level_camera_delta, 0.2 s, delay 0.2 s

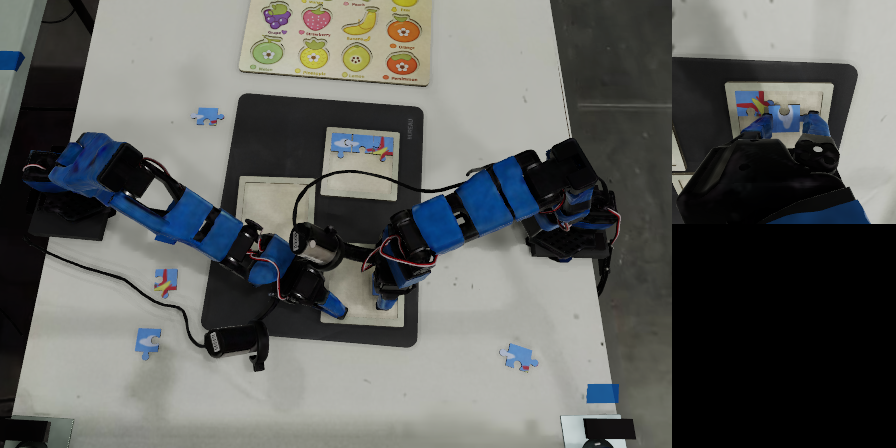R 73 641 148, -7 100 -2, -4 -2 -100, 36. L 18 653 113, 77 50 -39, -45 87 22, 2. Camera 681, 2 94 33, 100 -2 0

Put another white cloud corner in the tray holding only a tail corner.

R466499522499512501494 L498509503500500500499
